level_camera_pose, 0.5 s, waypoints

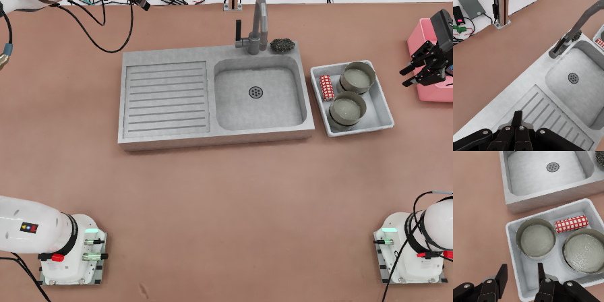R 527 771 532, -51 86 -7, 9 13 99, 42. L -239 666 709, 42 88 23, 73 -18 -66, 0. Camera 1037, -1 93 36, 100 1 0
R632693383449586493509513599042 L440667427542588523573482434000

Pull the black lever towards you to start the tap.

R620721377442579480468500595041 L476686445568570521539489409000
